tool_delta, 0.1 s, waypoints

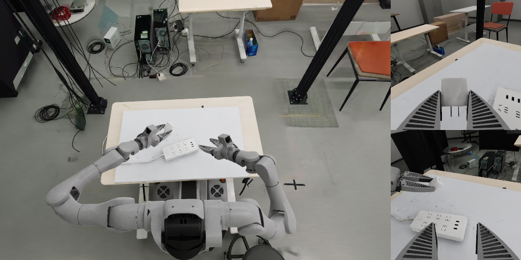R 48 1197 585, -58 59 56, 78 20 59, 70. L -183 1246 707, 53 52 67, 75 10 -66, 47. Camera 1375, -1 87 49, 100 1 0

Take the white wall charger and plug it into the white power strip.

R582480587547488512499 L539573502501554511455
